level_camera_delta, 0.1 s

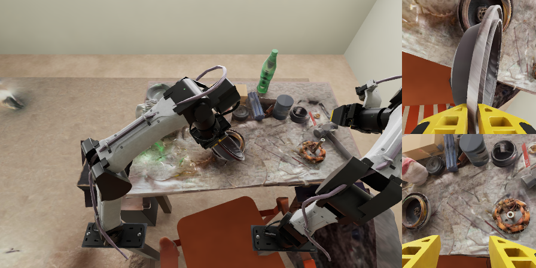R 424 544 419, -26 76 59, 94 35 -3, 41. L 40 570 361, 27 95 18, 81 -32 50, 7. Camera 835, -1 83 56, 100 1 0

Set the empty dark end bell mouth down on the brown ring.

R500500500500500500501 L500488497511539504493
